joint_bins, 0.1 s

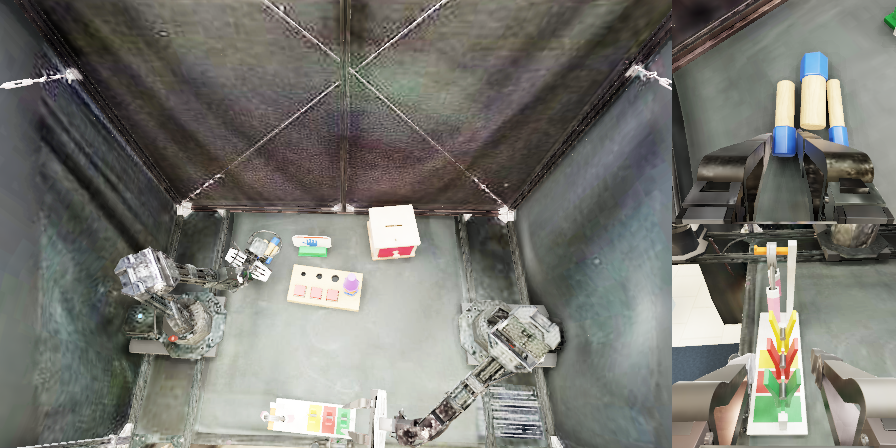R joints 45 14 22 -85 41 -68, -249 -18 152, 6 86 -51, 100 -7 0, 46. L joints 32 2 66 103 34 -123, 247 297 22, 70 -9 -71, -40 -87 -29, 20. Camera -231 -4 1239, 44 2 -90, 3 -100 -1

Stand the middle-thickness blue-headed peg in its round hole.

128 128 128 128 128 128 221 128 121 127 114 127 144 0
